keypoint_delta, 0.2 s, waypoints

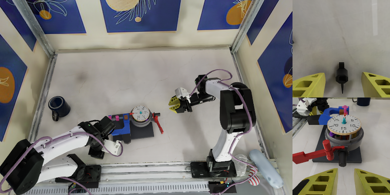R 109 853 453, -92 35 -15, -15 1 99, 17. L -223 964 277, 1 100 1, -16 1 -99, 42. Camera 977, -1 86 51, 100 1 0

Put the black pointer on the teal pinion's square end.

R500500500499500505501500496 L501501499500500505497500496
